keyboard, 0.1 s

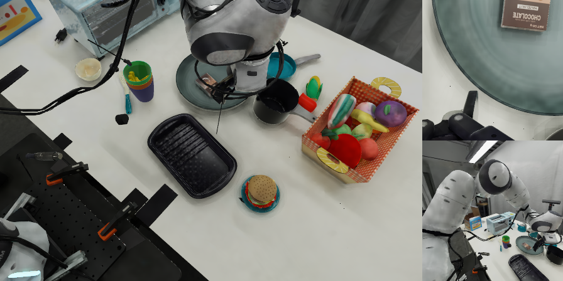R 53 609 471, -13 97 20, 68 -6 73, 88. Camera 691, -1 89 46, 100 1 0

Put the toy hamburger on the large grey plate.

> d8 s26 k1 q5 l2 x1
